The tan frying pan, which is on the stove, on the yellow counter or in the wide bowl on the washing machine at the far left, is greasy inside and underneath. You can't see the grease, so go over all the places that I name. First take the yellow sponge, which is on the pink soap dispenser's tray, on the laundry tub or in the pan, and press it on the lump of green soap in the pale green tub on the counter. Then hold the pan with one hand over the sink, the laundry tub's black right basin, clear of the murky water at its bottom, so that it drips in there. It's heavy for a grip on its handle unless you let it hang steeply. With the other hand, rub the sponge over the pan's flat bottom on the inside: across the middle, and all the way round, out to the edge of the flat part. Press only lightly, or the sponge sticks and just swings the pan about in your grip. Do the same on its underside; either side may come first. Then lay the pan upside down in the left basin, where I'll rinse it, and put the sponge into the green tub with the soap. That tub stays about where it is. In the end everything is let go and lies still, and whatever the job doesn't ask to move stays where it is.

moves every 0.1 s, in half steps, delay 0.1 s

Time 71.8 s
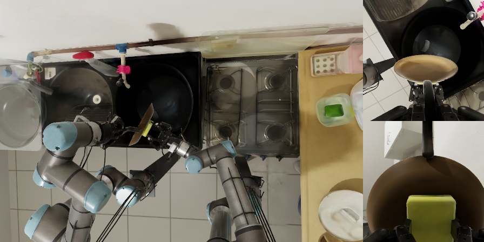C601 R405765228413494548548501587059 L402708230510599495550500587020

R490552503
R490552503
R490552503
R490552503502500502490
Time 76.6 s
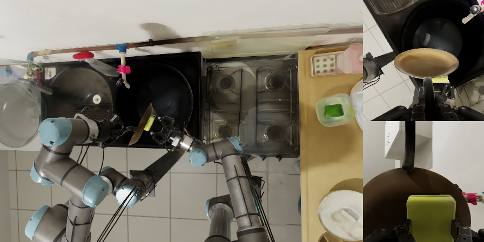C601 R410759236411495546546500589059 L403708230516598491550500587020

R501538526502498502490
R501542526 L500500500500500498490
R501544524
R501540520
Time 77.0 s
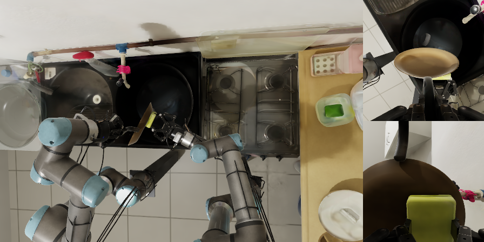C601 R411763239411494546546500589059 L403708230516598491550500587020

R495540512500500502490
R490540503
R486542495
R481544489500500504490 L500500500500500498490
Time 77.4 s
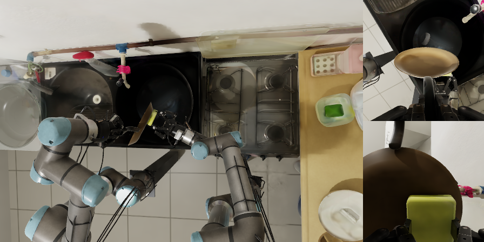C601 R410768241411493545546500589059 L403708230517598490550500587020

R479546487
R479546485
R481540487
R481532481500502502490
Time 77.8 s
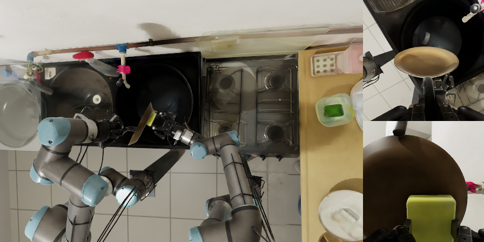C601 R408773240411492545546500589059 L403708230517598490550500587020

R479526475 L502500500498500498490
R476522467500504502490
R474520463
R472520461
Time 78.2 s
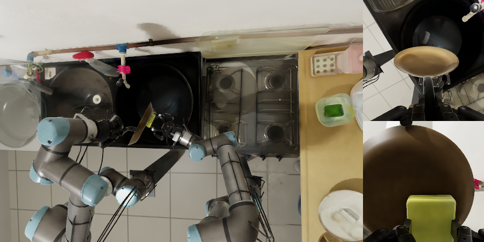C601 R406776238412491546546500589059 L403708230518598490550500587020

R472520459498504502490
R472520459
R478516467
R487500475
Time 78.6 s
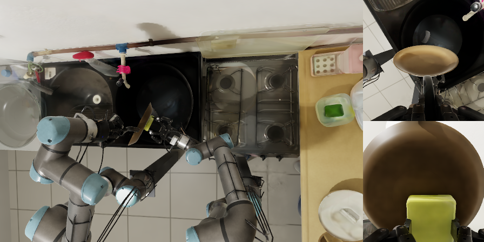C601 R402778234412490547547500588059 L403708230518598490550500587020

R497486482
R503472486 L500500500500500498490
R507462488
R509456490498500498490
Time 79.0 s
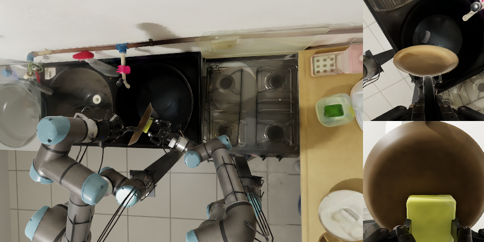C601 R401777231413490548548501588059 L403708230518598489550500587020

R510454491
R510452493
R510450493
R508462496
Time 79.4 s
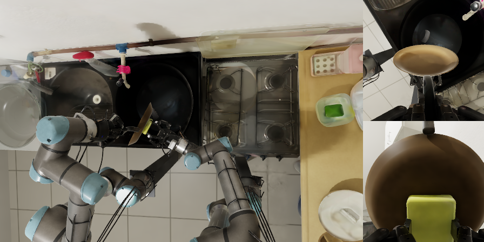C601 R402772230413491548548501588059 L403708230519598489550500587020

R516472491498500494490
R521482489495500490490
R527490485495500488490
R529494482493500486490
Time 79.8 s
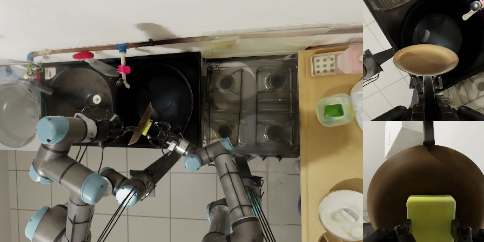C601 R404768229412493548548501588059 L403708230519598489550500587020

R529496482493500488490
R529498482493500488490
R525498485493500490490
R523498487495502490490
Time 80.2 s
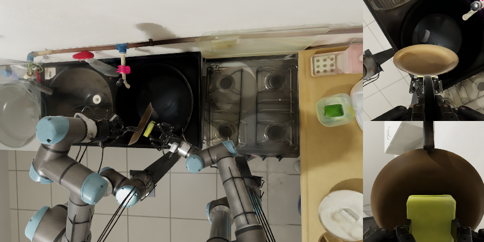C601 R407767227412499548548501588059 L403708230519598489550500587020

R521500487495502490490
R519498489496500492490
R517498489496500492490
R516498491496500492490
